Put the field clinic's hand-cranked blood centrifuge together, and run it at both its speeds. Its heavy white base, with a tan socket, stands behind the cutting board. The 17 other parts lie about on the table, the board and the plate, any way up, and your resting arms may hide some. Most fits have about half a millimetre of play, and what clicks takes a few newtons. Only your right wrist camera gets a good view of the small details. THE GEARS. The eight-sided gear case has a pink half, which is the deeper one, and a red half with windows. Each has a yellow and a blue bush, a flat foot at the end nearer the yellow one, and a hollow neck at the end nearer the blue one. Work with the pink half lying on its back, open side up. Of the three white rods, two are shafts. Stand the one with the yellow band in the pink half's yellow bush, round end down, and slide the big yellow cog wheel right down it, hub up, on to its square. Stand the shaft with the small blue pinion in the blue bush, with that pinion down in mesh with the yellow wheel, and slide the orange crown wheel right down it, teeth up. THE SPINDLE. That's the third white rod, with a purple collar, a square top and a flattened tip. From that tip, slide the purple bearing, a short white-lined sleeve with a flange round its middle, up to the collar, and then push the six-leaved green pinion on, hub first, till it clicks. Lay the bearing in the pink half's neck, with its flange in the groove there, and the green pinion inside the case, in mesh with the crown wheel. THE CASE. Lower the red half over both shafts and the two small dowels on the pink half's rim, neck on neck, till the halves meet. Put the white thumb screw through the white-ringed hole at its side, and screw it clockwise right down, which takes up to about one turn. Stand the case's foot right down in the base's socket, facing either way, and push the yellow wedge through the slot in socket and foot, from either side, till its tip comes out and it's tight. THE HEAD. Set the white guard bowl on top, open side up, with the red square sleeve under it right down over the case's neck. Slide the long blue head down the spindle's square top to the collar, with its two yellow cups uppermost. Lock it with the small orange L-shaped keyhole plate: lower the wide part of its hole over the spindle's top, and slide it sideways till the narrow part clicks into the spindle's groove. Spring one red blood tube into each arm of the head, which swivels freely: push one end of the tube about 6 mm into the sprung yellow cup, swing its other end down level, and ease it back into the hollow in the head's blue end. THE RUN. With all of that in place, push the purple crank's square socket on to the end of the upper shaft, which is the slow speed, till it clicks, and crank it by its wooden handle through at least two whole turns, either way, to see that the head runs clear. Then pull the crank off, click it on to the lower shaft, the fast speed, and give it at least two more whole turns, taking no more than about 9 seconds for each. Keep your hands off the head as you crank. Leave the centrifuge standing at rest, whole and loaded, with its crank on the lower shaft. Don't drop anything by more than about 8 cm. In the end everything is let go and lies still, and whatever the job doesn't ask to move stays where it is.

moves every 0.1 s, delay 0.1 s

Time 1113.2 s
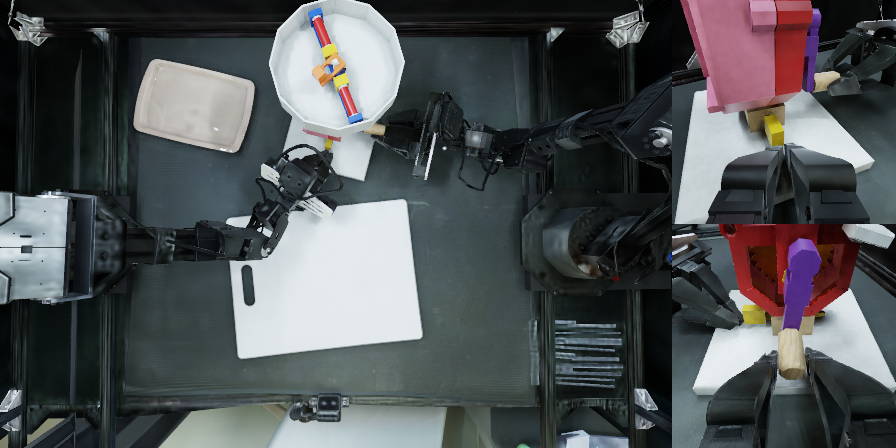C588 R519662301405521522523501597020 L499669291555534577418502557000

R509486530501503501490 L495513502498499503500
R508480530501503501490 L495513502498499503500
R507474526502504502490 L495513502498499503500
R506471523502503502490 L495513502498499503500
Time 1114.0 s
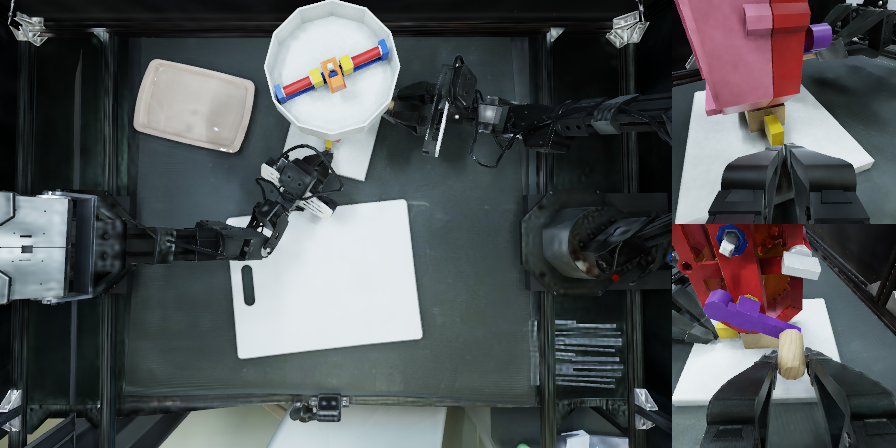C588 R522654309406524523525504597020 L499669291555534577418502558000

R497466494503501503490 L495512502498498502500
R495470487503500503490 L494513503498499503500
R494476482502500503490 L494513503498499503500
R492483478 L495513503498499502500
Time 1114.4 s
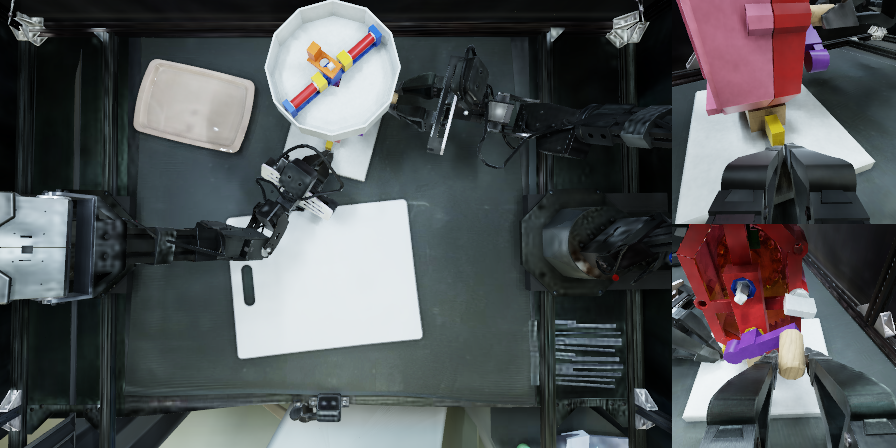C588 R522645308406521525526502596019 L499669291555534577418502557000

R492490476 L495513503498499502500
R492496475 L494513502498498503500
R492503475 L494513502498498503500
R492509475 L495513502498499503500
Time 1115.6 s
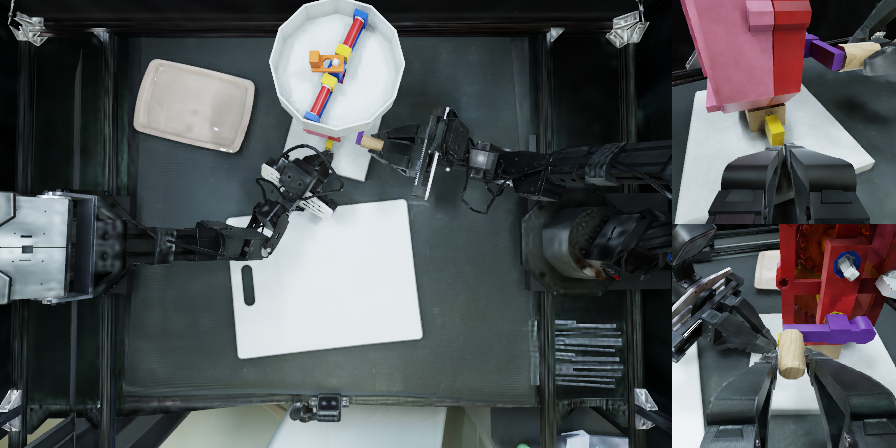C588 R517652290405519524525501597019 L499669291555534577418502558000

R503523513 L495513502498499503500
R504521517 L495513502498499503500
R505517520 L495513502498499503500
R505513522 L495513502498499503500
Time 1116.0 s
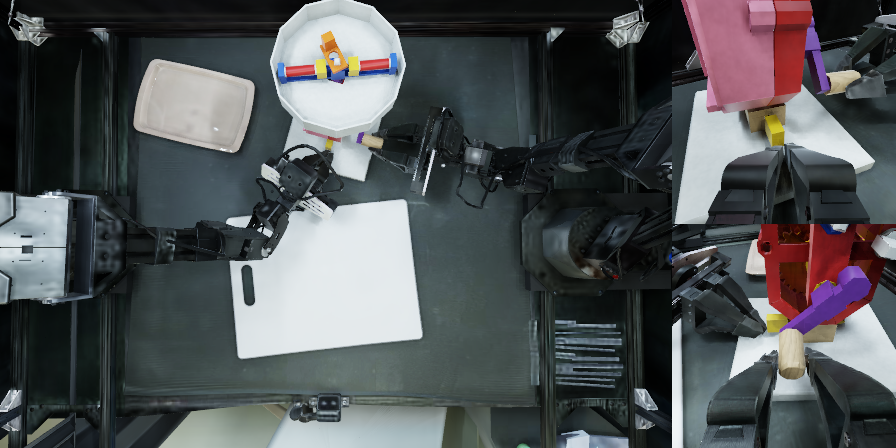C588 R518660294405519524525502597019 L499669291555534577418502558000

R506510524 L495513502498499503500
R506505526 L495513502498499502500
R506501527 L495513502498499503500
R506497527 L494513502498499503500
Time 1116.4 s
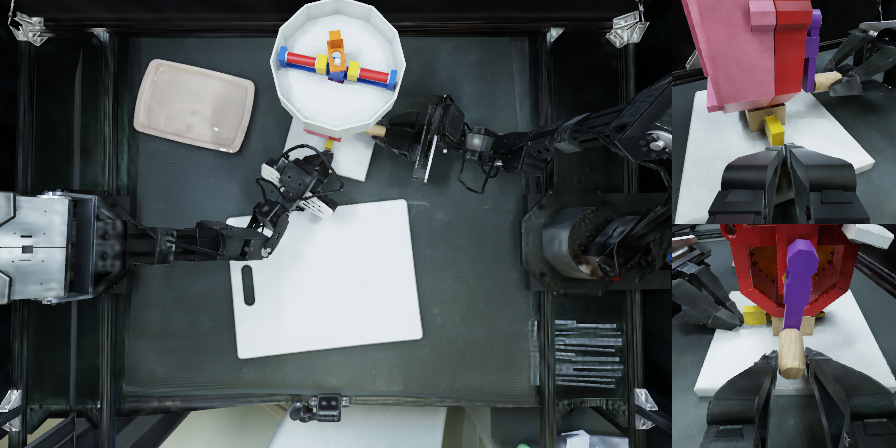C588 R519662300405520524524501597019 L499669291555534577418502558000

R506491526 L495513502498499503500
R506487525 L495513502498499503500
R505481523 L495513502498499503500
R505477520 L495513502498499503500
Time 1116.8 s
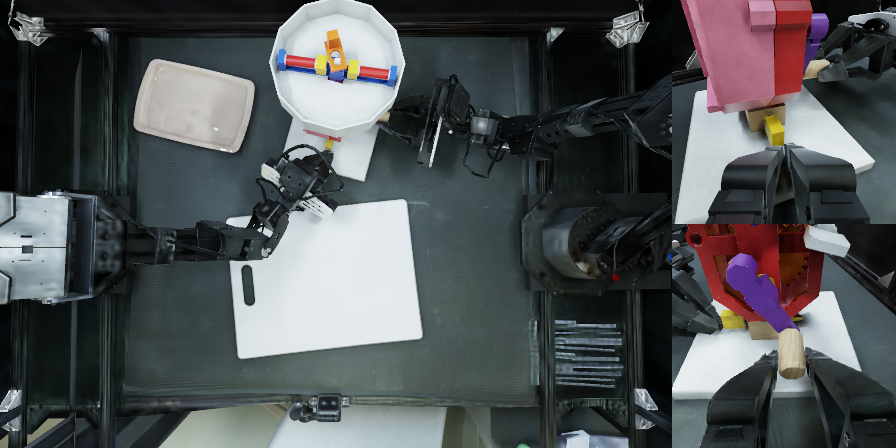C588 R521660307405521523524502597019 L499669291555534577418502558000

R503474516 L495513502498499503500
R501471513 L495513502498499503500
R499470507 L495513502498499503500
R498468503503501502490 L495513502498499503500
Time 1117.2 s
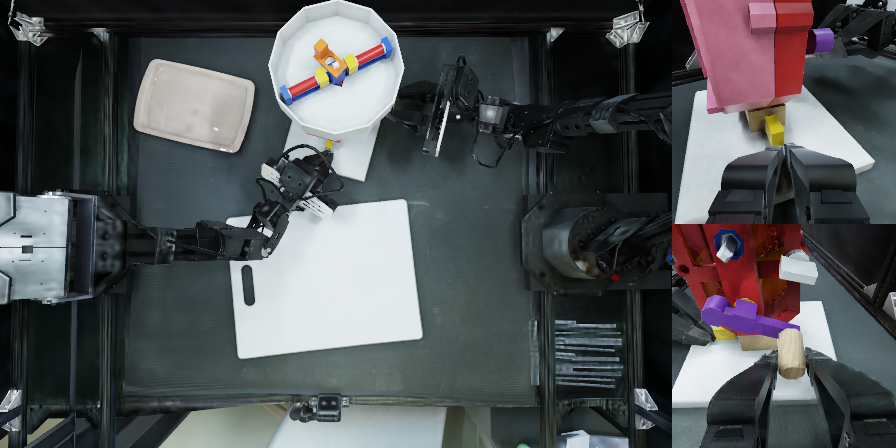C588 R522654310405522524525503597019 L499669291555534577418502558000

R497470497 L495513502498499502500
R496471491 L495513502498499503500
R495475486 L494513502498499503500
R493479482 L494513502498498503500
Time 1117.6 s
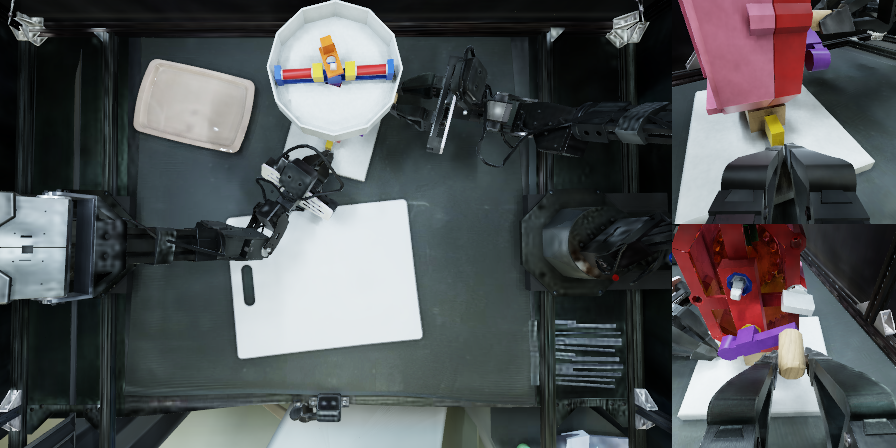C588 R522646308406521526527501596019 L499669291555534577418502558000

R492484478 L494513502498498503500
R491489475 L495513502498499502500
R491496473 L494513503498498503500
R491502473 L494513502498498503500
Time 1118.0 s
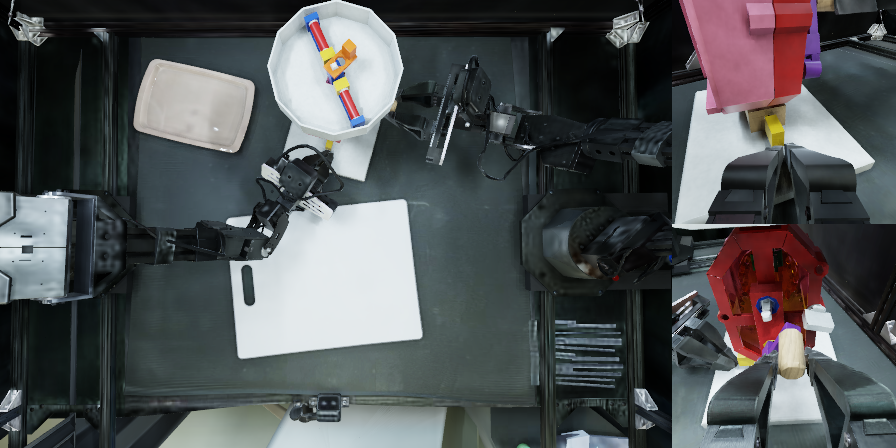C588 R520641303406520527528501596019 L499669291555534577418502558000

R491508473 L494513502498499503500
R492514474 L494513502498499503500
R493521478 L495513502498499503500
R494525481498498498490 L495513502498499503500
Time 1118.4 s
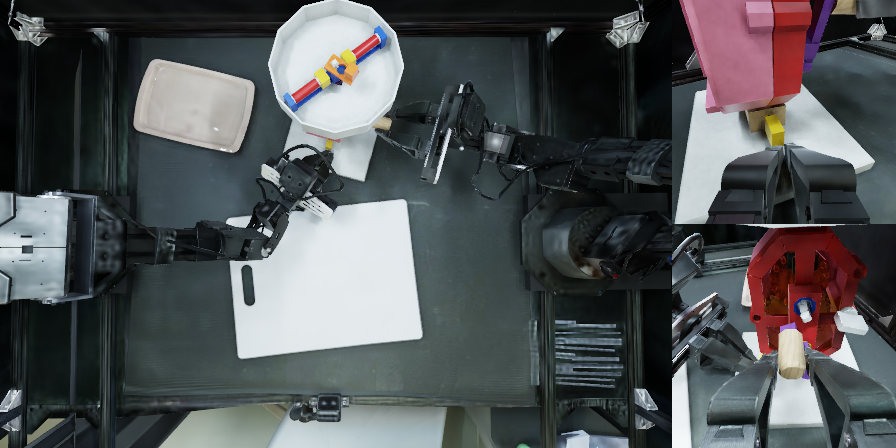C588 R518642296405517526527500596019 L499669291555534577418502558000

R497528487498499498490 L495513502498499503500
R498530492 L495513502498499503500
R500530498 L495513502498499503500
R501529503 L495513502498499503500
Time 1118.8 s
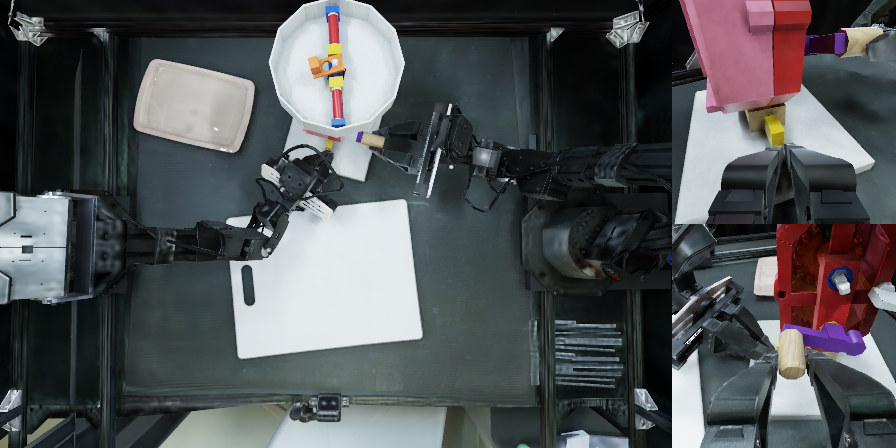C588 R517650291405518524525501597019 L499669291555534577418502558000

R502526508 L495513502498499503500
R503523513 L495513502498499503500
R504519518 L495513502498499503500
R504516520 L495512502498499502500
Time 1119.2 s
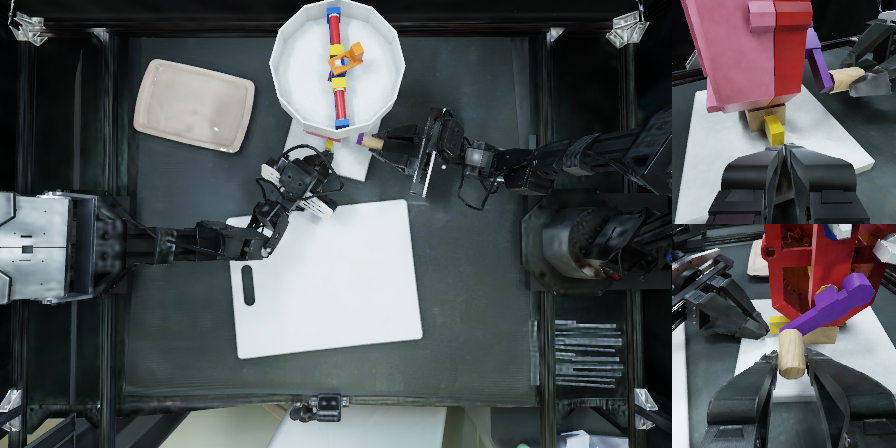C588 R518659293405520525525502597019 L499669291555534577418502558000

R504511521 L495513502498499502500
R504508522 L494513502498498503500
R505503523 L494513502498498503500
R505501522 L494513502498499503500
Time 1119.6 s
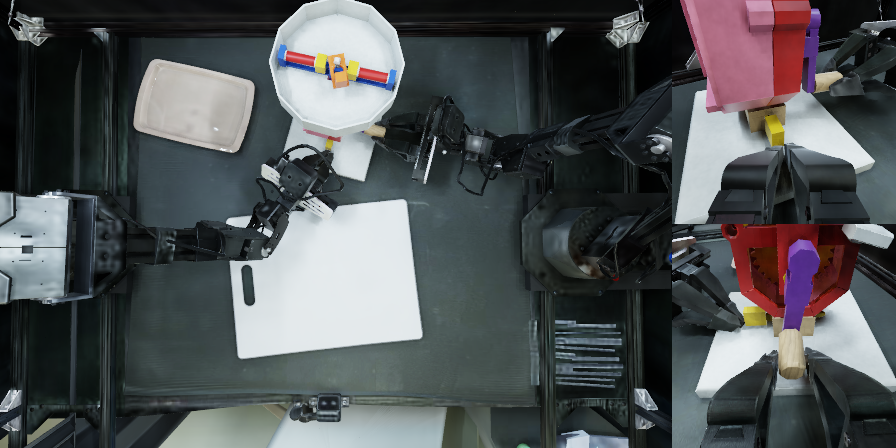C588 R519662300405520525526502597019 L499669291555534577418502558000

R503500516 L494513503498498503500
R503498514 L495513502498499502500
R503497513 L494513502498499503500
R503495513 L494513502498498503500
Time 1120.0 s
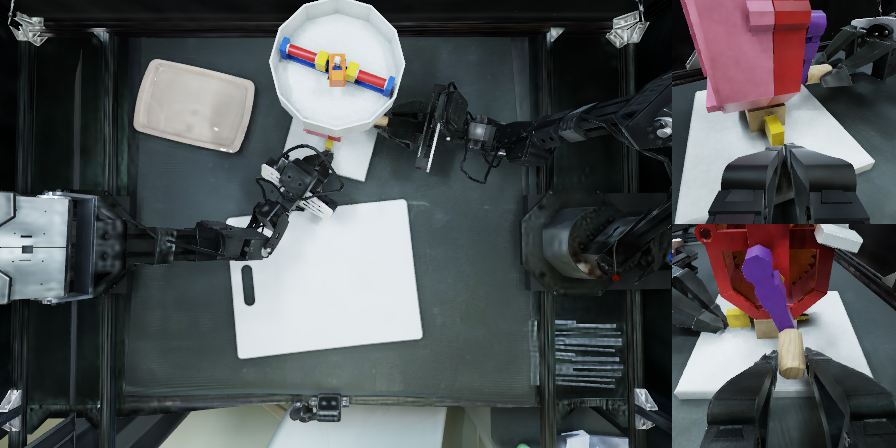C588 R520661304405519524525502597019 L499669291555534577418502558000

R502494513 L495513502498499503500
R503492514 L494513503498498503500
R502495511 L494513502498499503500
R500498506 L494513502498499503500
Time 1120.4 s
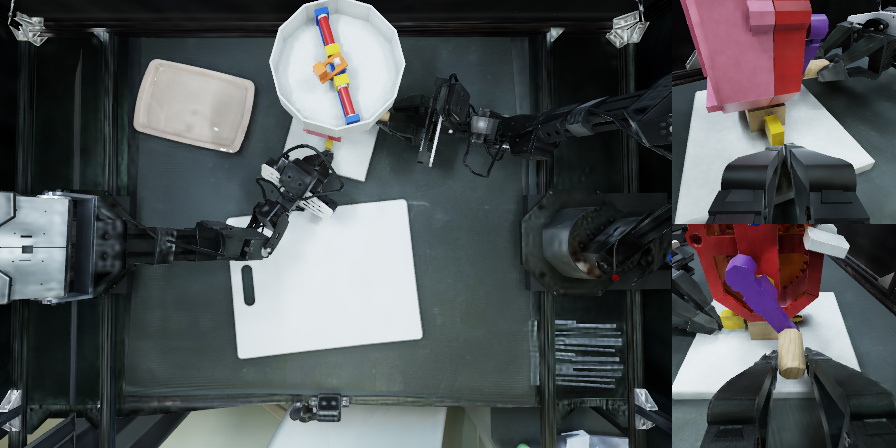C588 R521660306405520523524502597019 L499669291555534577418502558000

R500499505 L495513502498499502500
R500499505 L495513502498499503500
R500500504 L494513502498499503500
R500500504 L495513502498499503500
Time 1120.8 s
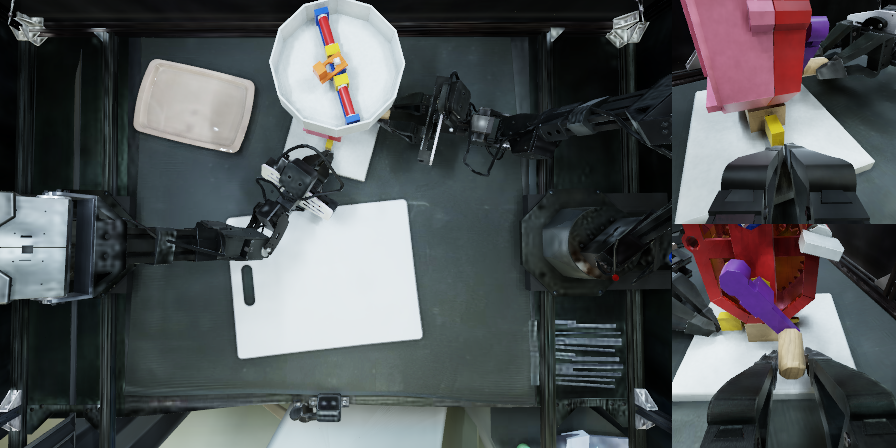C588 R521660307405520523524502597019 L499669291555534577418502558000

R500500504 L495513502498499503500
R500500504 L495513502498499502500
R500500504 L495513502498499502500
R500500504 L494513502498499503500
R500500504 L494513502498498503500
R500500503 L494513502498498503500
R500500503 L494513502498499503500
R500500502 L494513502498499503500
R500500502 L495513502498499502500
R500500502 L495513502498499503500
R500501502 L494513502498499503500
R500500502 L494513502498499503500
R500500502 L495513502498499503500
R500500502 L495513502498499503500
R500500502 L495513502498499503500
R500500502 L495513502498499502500
L495513502498499502500
L494513502498498503500
L494513502498498503500
R500501502500501500504 L494511501498499502500
R500500501 L494509501498499502500
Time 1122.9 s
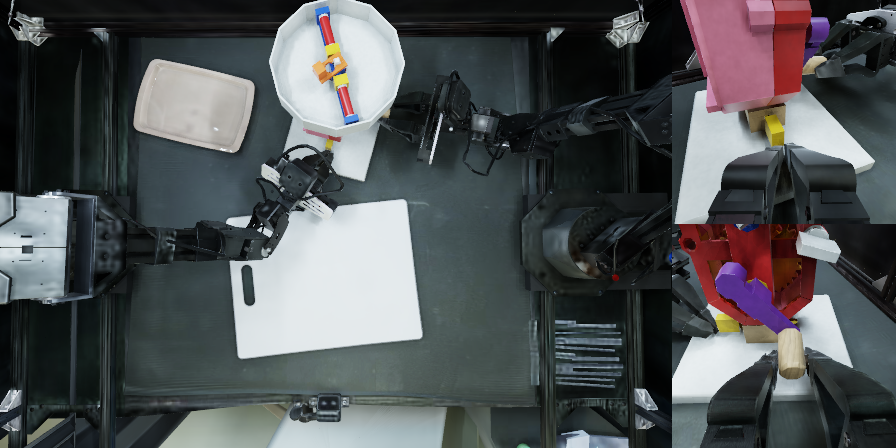C588 R521660307405520524525502597019 L499669291555534577418502558000

R500500501500500500522 L495503499
R501501500500500500522 L494499498499499502500
R501500499500499500516 L493492495500500501514
R502499498 L493487491501500500507
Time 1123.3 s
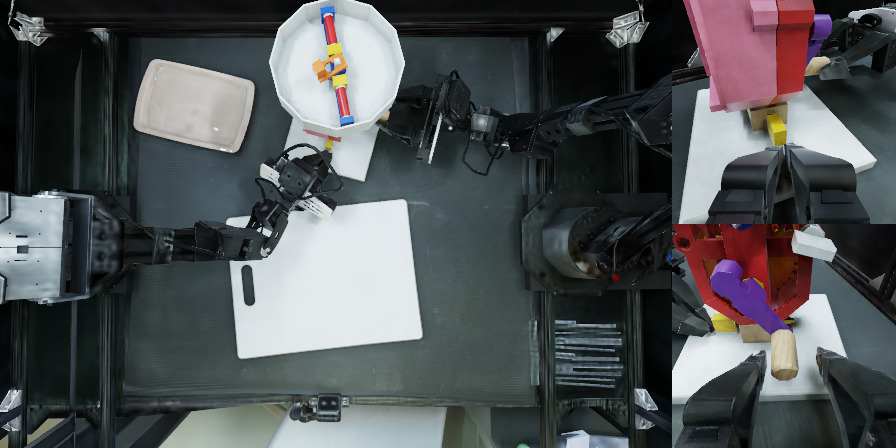C588 R521660308405520525526502597039 L498669291554535577418501557001

R510499495 L492481484500501499516
R517499493 L489476480500501498511
R525497490 L485474476500500498519
R527493488 L483475475501500499512
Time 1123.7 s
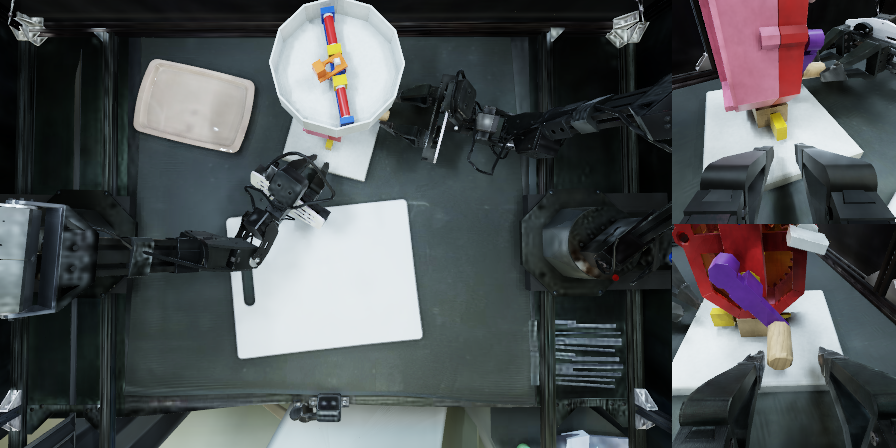C588 R525660308405520525526501596041 L494664286554536576418501557020

R518492490 L489482483501500499506
R517488490 L492487489
R517485488 L493490494
R518484489 L493490494
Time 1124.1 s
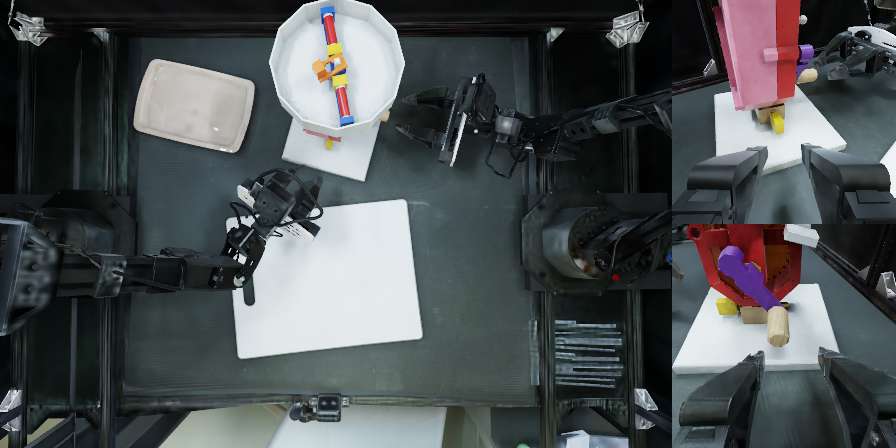C588 R531658306405520525526501596041 L491659280554535576418501558029

R516487490 L495491492
R510492491 L497493494
R508493492 L499495498
R508493491 L500497500
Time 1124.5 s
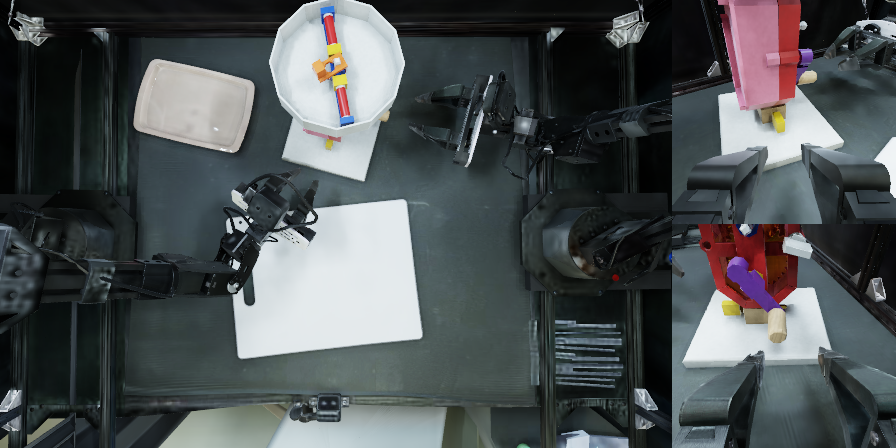C588 R536654305405519525526500597041 L489657278554535576418502558029

R508493492 L500497500
R508494492 L500497500
R508494492 L500497500
R508494492 L500497500
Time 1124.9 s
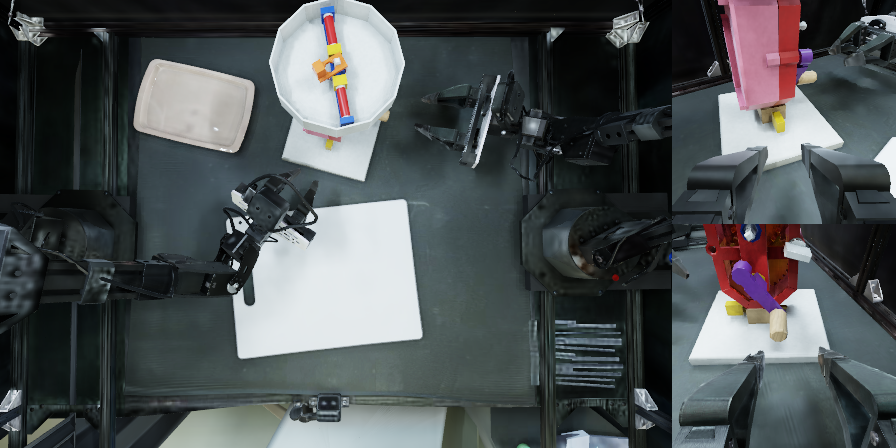C588 R538652305405519525526500597041 L489657278554535576418502558029

R507495493 L500497500
R504497493 L500498500
R502498493
R501500493
